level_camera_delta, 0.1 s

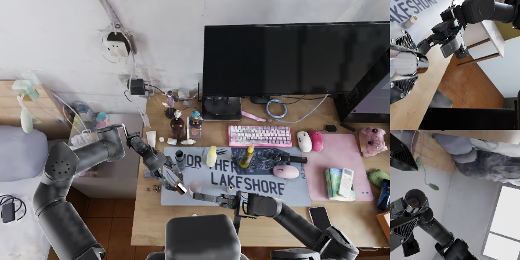R 2 1047 253, -98 -15 13, 11 -96 -25, 73. L -64 1017 289, 63 55 -55, -74 22 -63, 39. Camera 1233, 0 89 46, 100 0 0

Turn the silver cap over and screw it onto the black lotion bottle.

R503506518463510495501 L492490527520484503485
